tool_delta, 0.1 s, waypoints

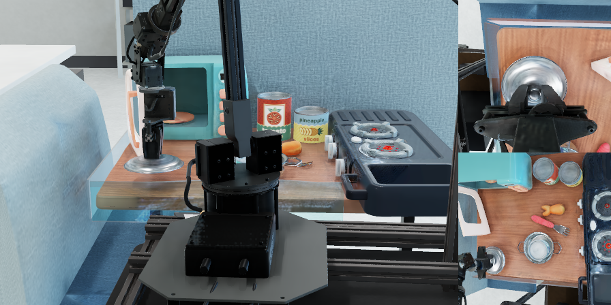R -121 326 1086, 0 100 -2, 3 2 100, 17. Camera 385, 0 29 96, 100 0 0

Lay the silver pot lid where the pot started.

R447595486497502504484
